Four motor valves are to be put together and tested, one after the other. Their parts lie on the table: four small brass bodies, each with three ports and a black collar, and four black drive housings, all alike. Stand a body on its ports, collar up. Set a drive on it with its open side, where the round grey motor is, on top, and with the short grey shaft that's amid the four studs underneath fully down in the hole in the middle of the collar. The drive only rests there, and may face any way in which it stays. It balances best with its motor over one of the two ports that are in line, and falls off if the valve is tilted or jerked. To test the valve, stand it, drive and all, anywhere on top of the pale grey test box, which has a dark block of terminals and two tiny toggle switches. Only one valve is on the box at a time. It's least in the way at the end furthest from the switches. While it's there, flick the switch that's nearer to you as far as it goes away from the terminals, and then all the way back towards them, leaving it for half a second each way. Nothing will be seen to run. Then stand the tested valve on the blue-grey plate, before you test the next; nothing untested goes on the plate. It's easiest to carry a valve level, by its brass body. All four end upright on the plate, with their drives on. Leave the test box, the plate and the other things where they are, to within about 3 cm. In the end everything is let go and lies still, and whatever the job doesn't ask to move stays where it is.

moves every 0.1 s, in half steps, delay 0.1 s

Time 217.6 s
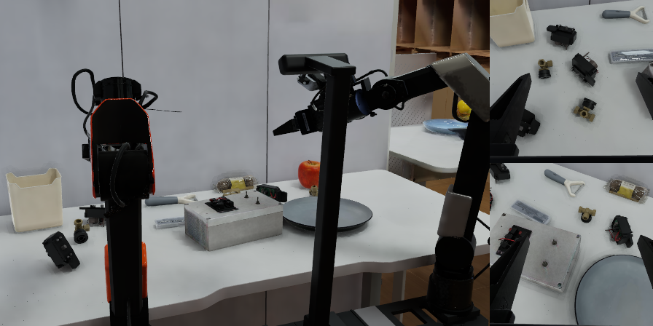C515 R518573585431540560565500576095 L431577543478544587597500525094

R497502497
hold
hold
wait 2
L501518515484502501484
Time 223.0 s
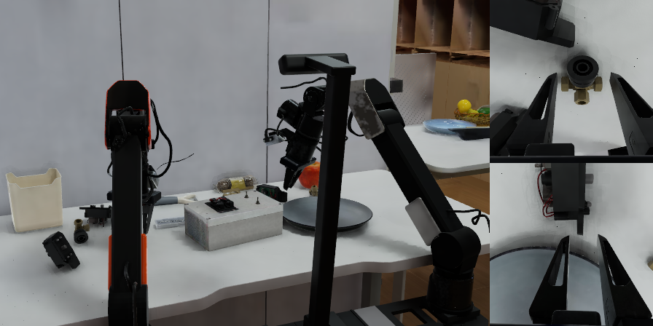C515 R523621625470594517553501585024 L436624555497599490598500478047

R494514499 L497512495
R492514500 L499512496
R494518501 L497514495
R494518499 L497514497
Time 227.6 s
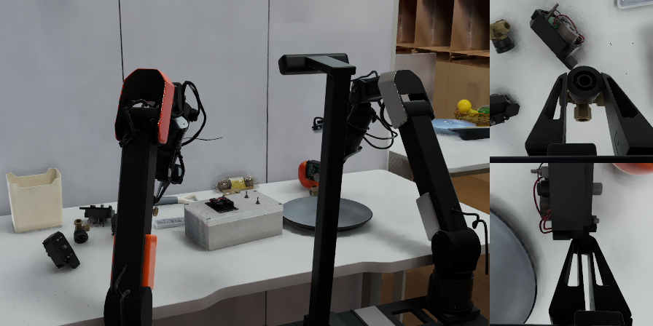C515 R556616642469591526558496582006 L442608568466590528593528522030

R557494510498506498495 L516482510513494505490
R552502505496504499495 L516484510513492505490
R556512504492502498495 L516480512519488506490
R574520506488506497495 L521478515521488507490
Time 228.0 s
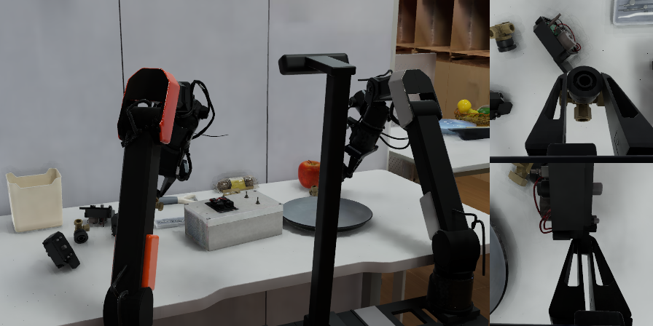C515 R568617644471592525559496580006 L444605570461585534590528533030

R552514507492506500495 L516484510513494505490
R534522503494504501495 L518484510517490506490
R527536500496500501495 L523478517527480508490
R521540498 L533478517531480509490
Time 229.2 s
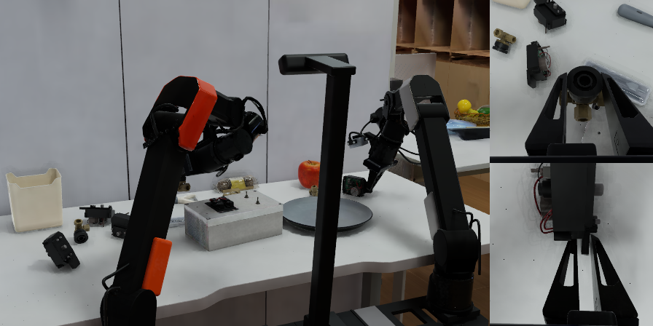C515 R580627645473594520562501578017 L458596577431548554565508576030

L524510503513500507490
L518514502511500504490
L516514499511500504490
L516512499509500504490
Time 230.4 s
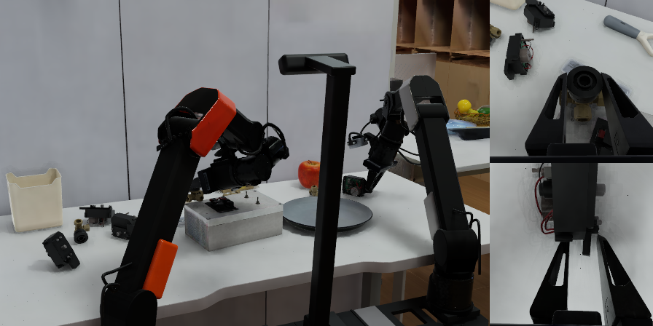C515 R580627645473594519562502578024 L465601578427535559562498578030

L504496501
L504498499
hold
hold
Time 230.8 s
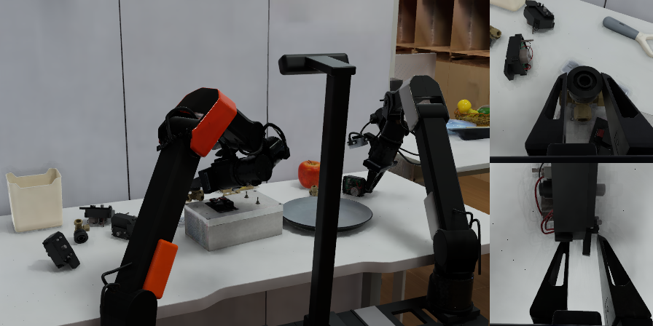C515 R580627645473594519562502578024 L465601578427534559562498578030

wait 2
R505476495 L497510503
R512452490 L497520505
R485444495512498503500 L497520503
R457446501522498503500 L498516502
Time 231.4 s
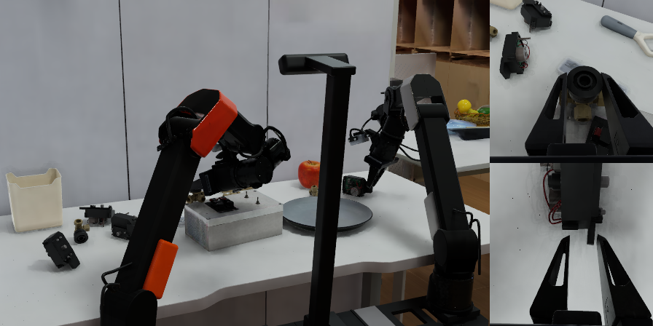C515 R581623643473594519562502578024 L466603578427534560563497578030

R444458496522498505500 L498510502
R433476490519496506500 L498508502
R431486487521496507500 L498506500
R434490486519496506500 L498506500
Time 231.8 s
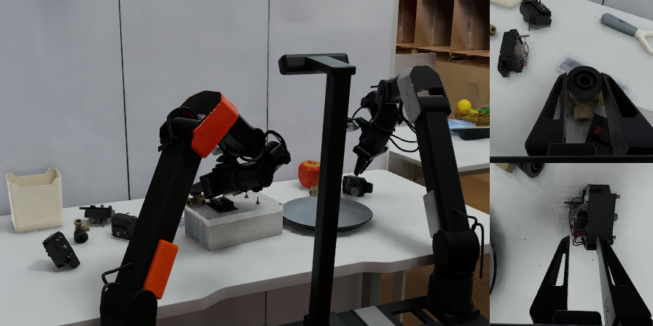C515 R570616643469589532562494578024 L466604578427533560563497578030

R429492478519496508500 L496506499
R430494475518496510500 L496506499
R435496472516496510500 L496506499
R435496468516496512500 L498506500498498500515
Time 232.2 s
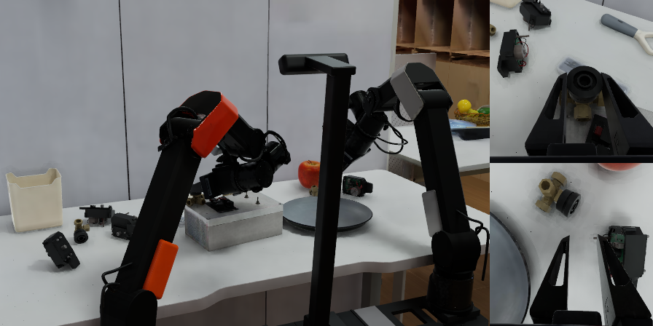C515 R558615641463583541561488578024 L466604578427533560563497578030

R434496465517496514500 L498506500498498500515
R439496462515494514500 L498504502496500499512
R442498455513494515500
R445498451513496517500
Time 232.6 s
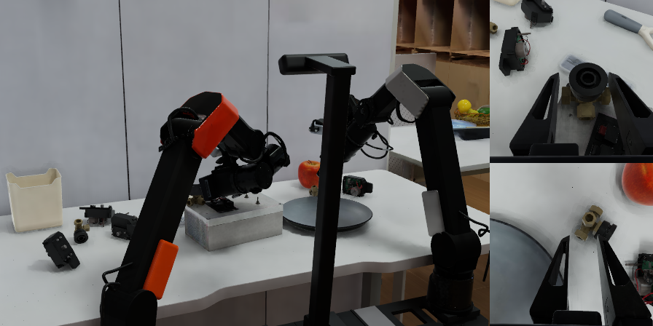C515 R544614634453573549560486579024 L465605578427534559562499578044

R449498452513496515500
R454498447511494517500
R456498439510494519500
R465500445509494516500
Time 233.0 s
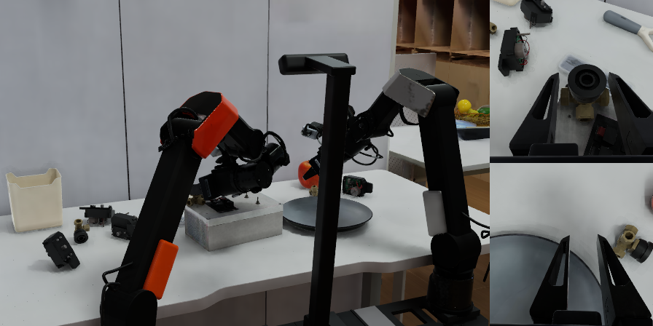C515 R535613627445565553560487579024 L465605578427534559562498578044

R470500440509494516500
R471498434508494520500
R478500440507494516500
R484500439507494516500
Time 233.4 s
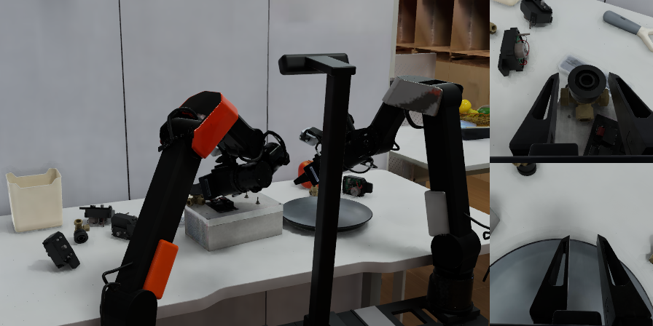C515 R527612614434552554558490581024 L465605578427534559562498578044

R491496439506494518500
R491496437504494517500
R498498463502496509500
R500498469503496507500
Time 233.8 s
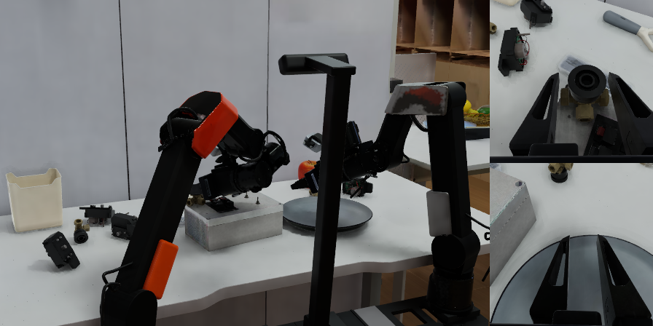C515 R525612603427543553556494583024 L465605578427534559562498578044

R502494472502498509500
R503494468502498509500
R504496474501498506500
R502496480501498506500
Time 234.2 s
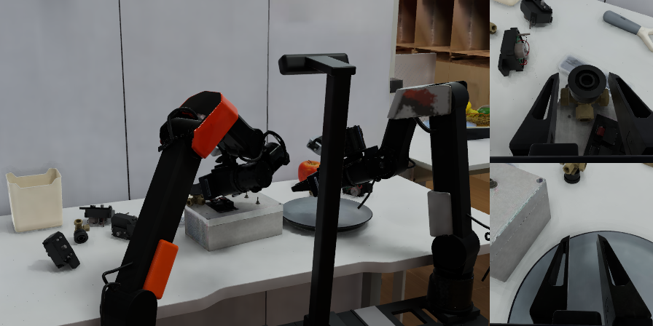C515 R525611598424539552555496583024 L465605578427534559562498578044

R502496482501498506500
R502496482501498504500
R502496482501498504500
R502494482503498507500
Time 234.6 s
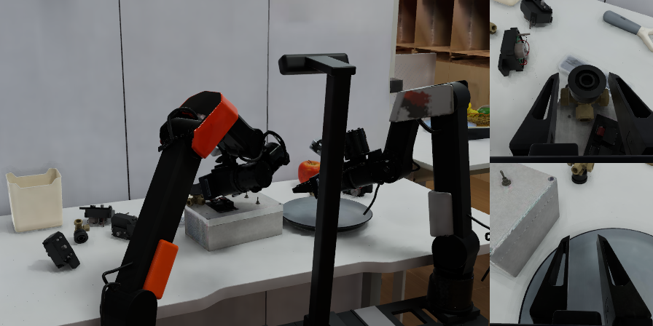C515 R525611595422536551554498584024 L465605578427534559562498578044

R503496488
R503500495
hold
hold
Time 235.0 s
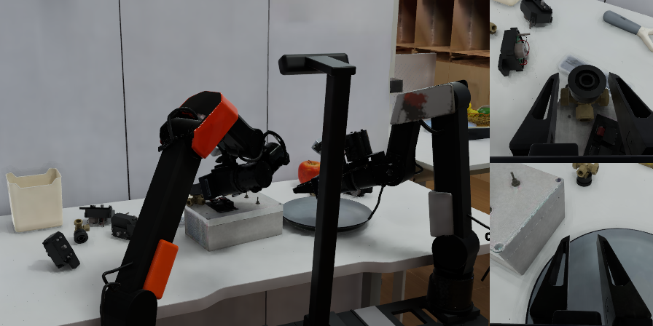C515 R525610593421534551553498585024 L465605578427534559562498578044

hold
L517494487
L534486475
R472490498497498497500 L530474474496498501500
R444480496495496495500 L514470481492496500500
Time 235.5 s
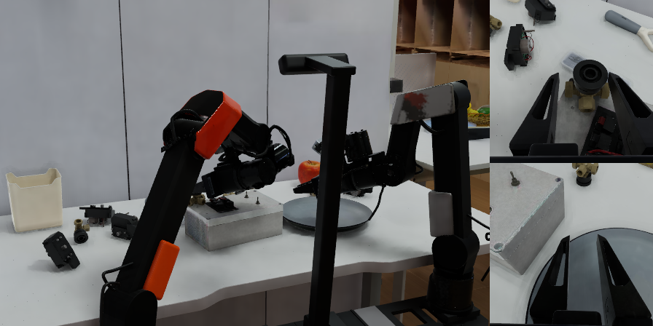C515 R525610593421534551553498585024 L467603576427535558561496579044

R444472496498494500500 L502478490492496498500
R444470492498494500500 L474480496489492494510
R441478489495496495500 L447476497486488491510
R429470487497494495500 L427464496486482489506
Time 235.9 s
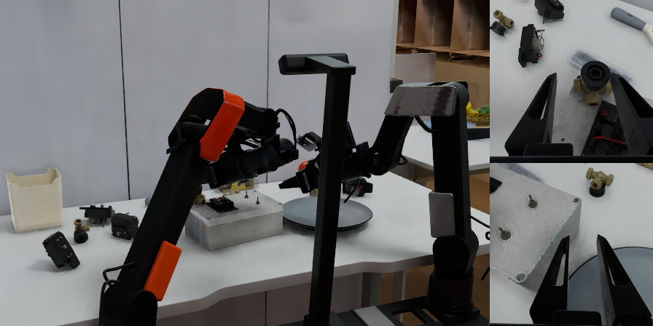C515 R515607592421539548551500586024 L467598573426541553558501581050

R449478491 L447470497493486492500
R449484489499498496500 L448478495494488489509
R442488485498500491500 L439488489489488485509
R425484480500498492500 L419484485492482482505
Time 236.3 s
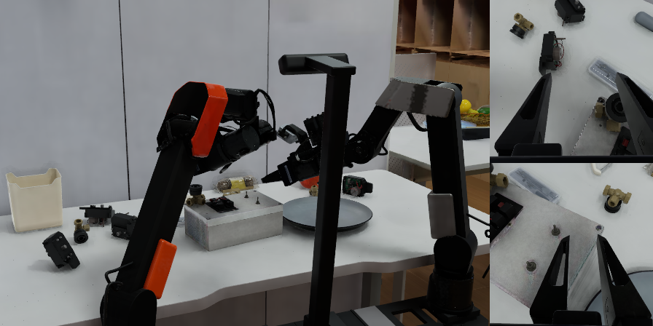C515 R505603590422542546550499586024 L456594572425551542551504586059

R450486487 L443484490496486489500
R450494485501498496500 L446486484499488487507
R440500485501502494500 L441494479496488481507
R423500477504502493500 L420492474494482478500
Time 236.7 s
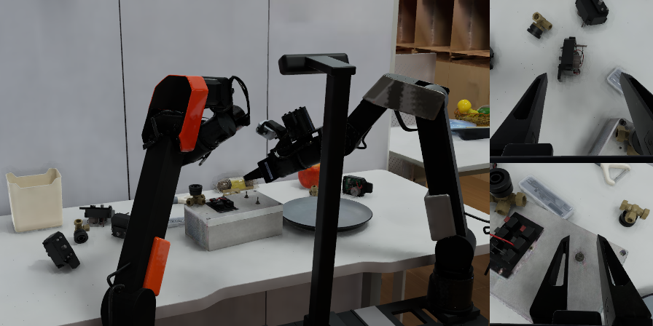C515 R496601588423544546551497586024 L447593569427559535545504589065

R448500483 L445488482499488487500
R451492481 L449492479501490486500
R443488481502502500500 L445496472498490479500
R426482474 L424494465499484477500
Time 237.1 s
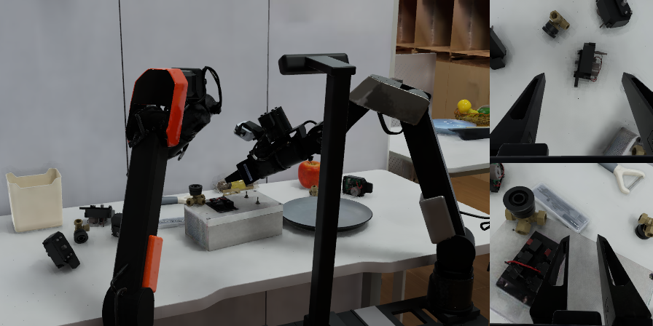C515 R486601585426547548552494585024 L436592566433569527539502592069

R428484466503498503500 L423492461499484477500
R430478466503500507500 L428496456499486475500
R432476465503500507500 L432496455499486475500
R433484461503500507500 L437498452499486477500
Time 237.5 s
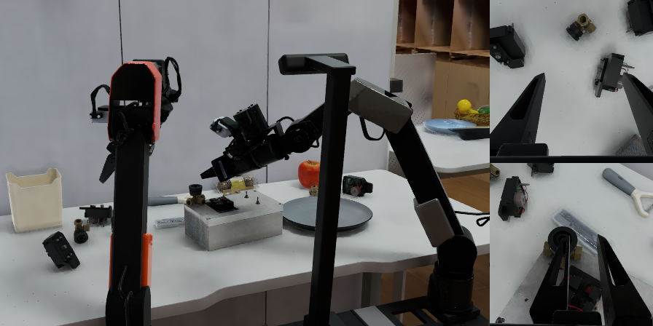C515 R472597579425543550553494585024 L423593559444581520532498595069

R431490459502500509500 L440502448497488475500
R434496457500498508500 L444506447495488474500
R439516458501498506500 L449514450495488476500
R443532463501500506500 L457524454495490476500
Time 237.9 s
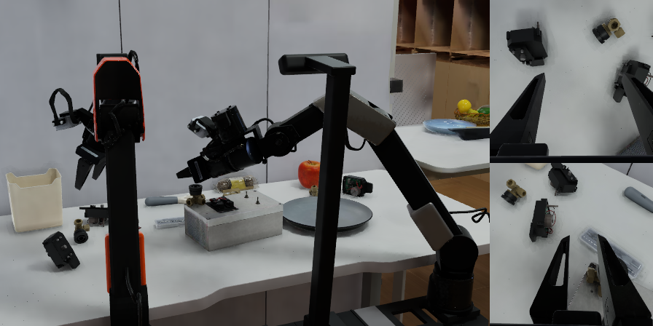C515 R458595571423538551553496584024 L412594549461591515524495597069

R444544463 L461530455493490476500
R452556467500500502500 L464538457493490476500
R459558471501500504500 L469548463491490476500
R467560474 L475550466489490477500
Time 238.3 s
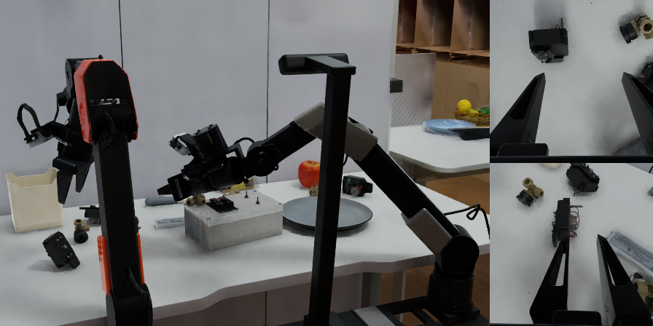C515 R450602565422536551554497584024 L406598542474596511520494598069

R479544483 L482536478491494484500
R486534489 L489534483493496486500
R489528494 L493534484495496487500
R490528492 L493534484494496489500
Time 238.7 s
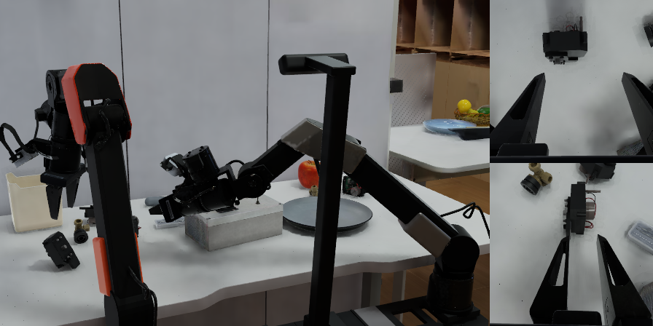C515 R445612562422535551554498584024 L404606537487599505515497599069

R492532490 L493530486494496490500
R493528492 L494524490496498491500
R495520495 L496520491495498493500
R495518497 L495518493495498493500
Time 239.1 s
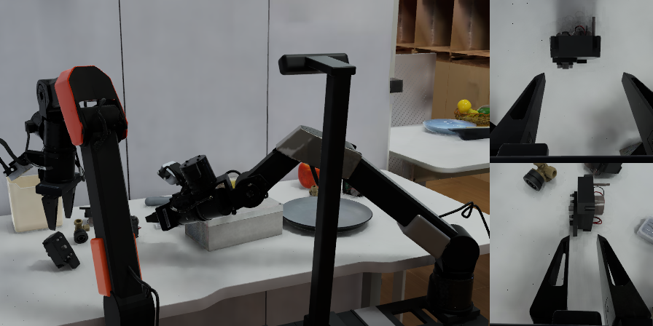C515 R443616560421534551554498584024 L403610535493600503513498599069

R495518495 L495518493497498493500
R495518495500500502500 L495518493497498495500
R495516495 L496518491497498495500
R498512498 L497512495
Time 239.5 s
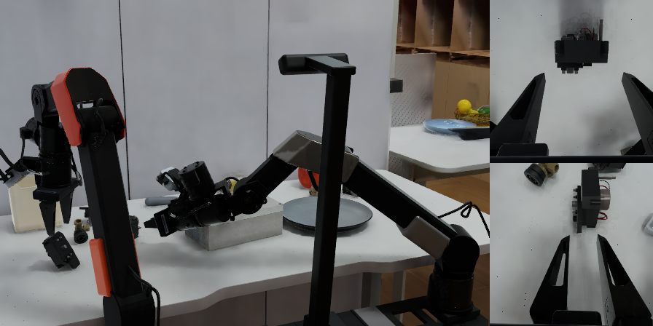C515 R442619559421534551554499584024 L402612534497600501512499599069

R500508500 L498508498
L498504500
L500504500
L500504500
L500504500
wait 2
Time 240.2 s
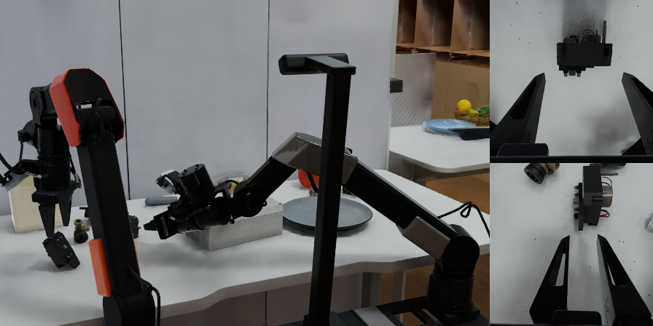C515 R442620559421534551554499584024 L402613533498600501512500599069

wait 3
R486506509 L498518500498502500500
R474510515 L498532502
R471514518 L498536500498504498500
R477512520 L500530498
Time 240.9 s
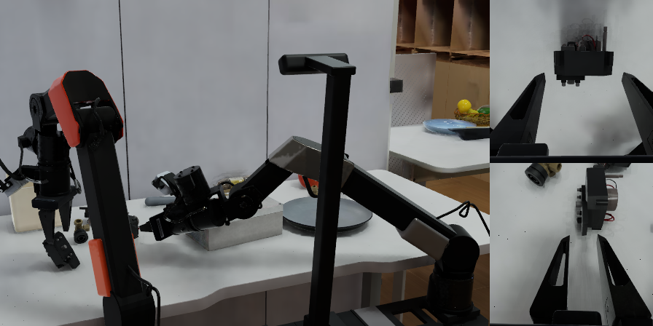C515 R439621560421534551554499584024 L402617534498600500513500599069

R487504514 L500518498
R490504510 L500516498
R488504508 L498514500
R488506510 L500516498
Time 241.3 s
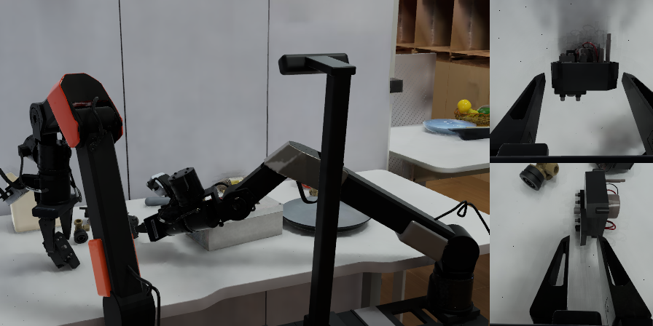C515 R437622563421533551554499584024 L402621534499600500514500599069

R488508510 L500516498
R487506512 L500516498
R490504510 L500512500
R494502507500500498490 L500506500500502500490
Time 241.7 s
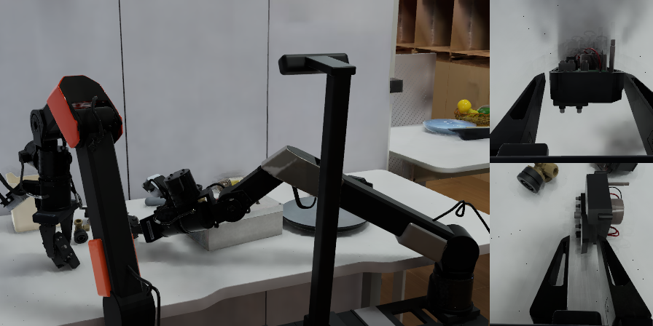C515 R434624564421534551554499584024 L402624534499600500514500599069

R499500504500500498490 L500502500500502500490
R500500502500500500493 L500500500500500500494
hold
hold
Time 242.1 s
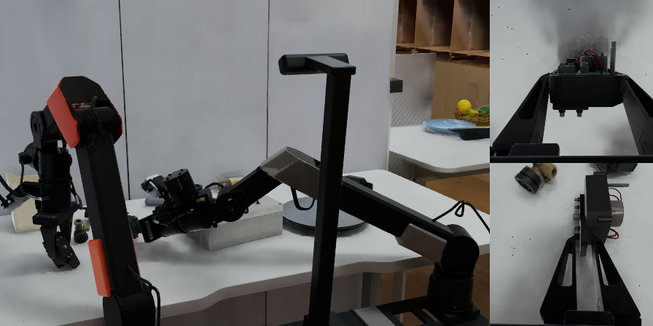C515 R434624565421534551554499584014 L402625534499600500514500599059

hold
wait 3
R500500500500500500487 L500500500500500500479
R500500500500500500487 L500500500500500500479
R500500500500500500495 L500500500500500500488
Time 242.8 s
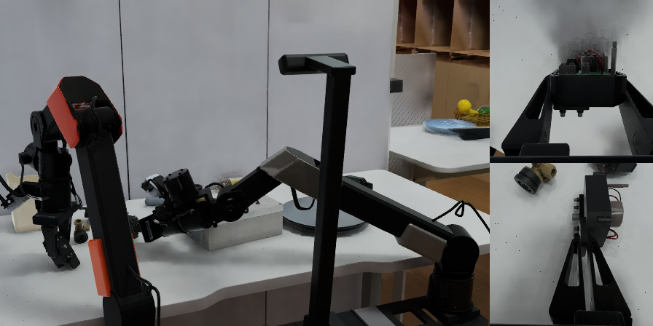C515 R434624565421534551554499584006 L402625534499600500514500599051

R500500500500500500495 L500500500500500500488
R500500500500500500495 L500500500500500500488
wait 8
R502474500507500497495
R504446501511498496495
R508426500524498493495
R512406503534498495495
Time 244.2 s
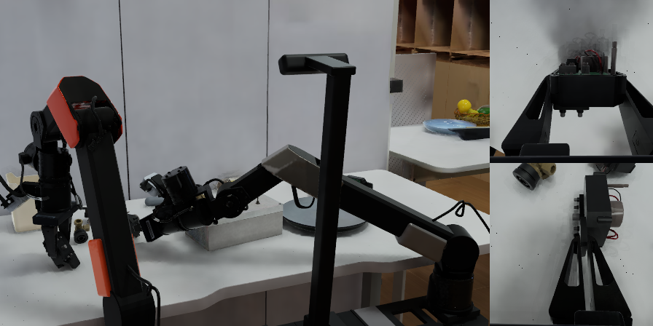C515 R434623565422536551553493585006 L402625534499600500514500599051

R514408501536500495495
R517422498536500494495
R519436496537500492495 L509476498500498500490
R523442497535500489495 L518454494500496500490
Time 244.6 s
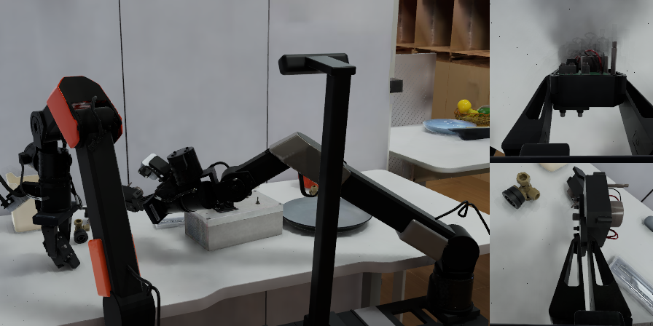C515 R438609567425527560550464579006 L402624533499600499514501599051

R521452496530500492495 L539452488502490500490
R517458496526502495495 L559460482503484503490
R517464498524502495495 L571466474502484500490
R511474496513502497495 L547476480502494500490
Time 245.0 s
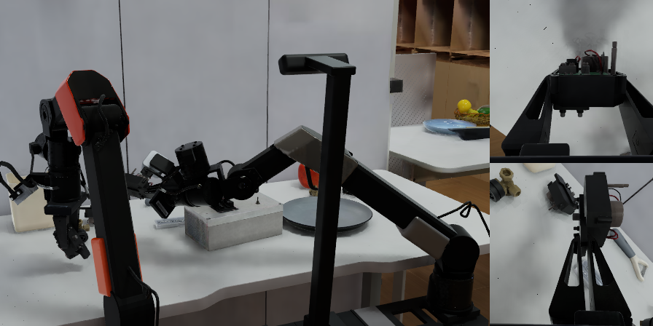C515 R441603567427520565546443569006 L410618530500600499503501600051

R513474497513502499495 L546490477504494501490
R517472498520502494495 L556504469502486500490
R519468496522502493495 L568508459500484500490
R513476497513502499495 L544500475502492500490
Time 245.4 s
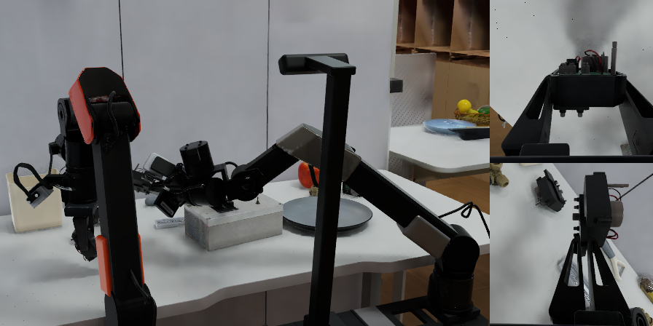C515 R444601567429517568542432561006 L420618525501600498493502600051

R517474496517504496495 L533512479504494501490
R527474498527506487495 L531528478503490503490
R534474495532506484495 L530534476
R538478496532508484495 L517528485
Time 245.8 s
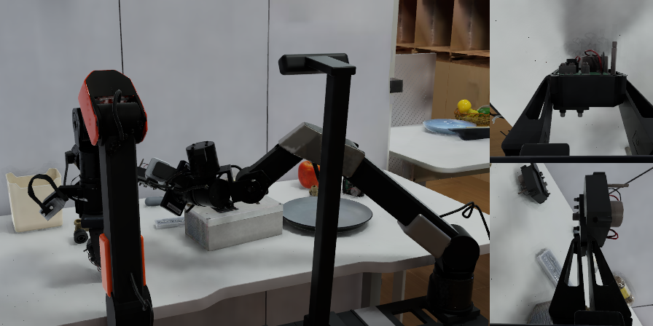C515 R448599567432512573536420547006 L426622520501600498486502599051

R541484499530508484495 L505516497
R544488497529508482495 L500506500
R547490498527510481495 L500504500500500500508
R550490496527512481495 L500506500
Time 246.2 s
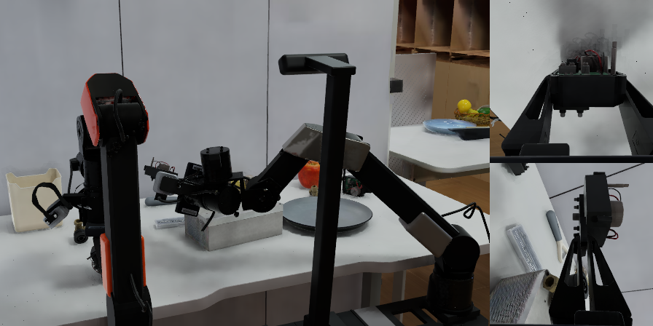C515 R455598568437506578526408528006 L428625520500600499486501599051

R548492496525510481495 L500506500500500500518
R544492495520508484495 L500506500500500500518
R538492496515508489495 L502502498498500500511
R531492497512506492495
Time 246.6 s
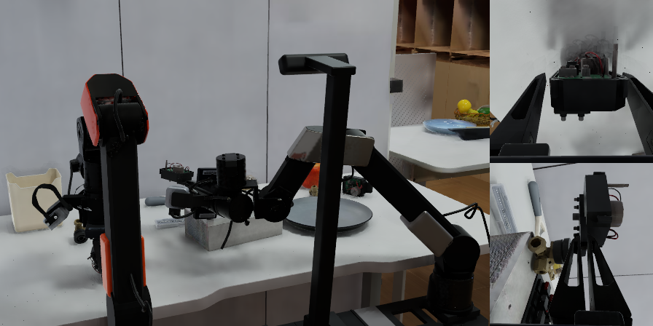C515 R465599568444502583509401508006 L428625520500600499486501599068

R525492497510504494495
R521492498507504495495
R519490498505504497495
R517488496505504497495
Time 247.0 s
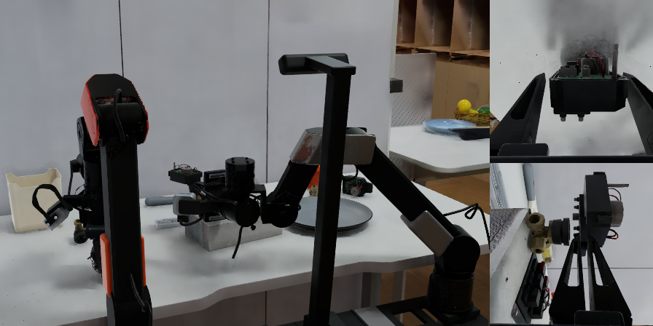C515 R469600568447500585502400501006 L428626520501600499486501599068

R517488496507504497495
R517490498507502497495
R513490499
R507490497
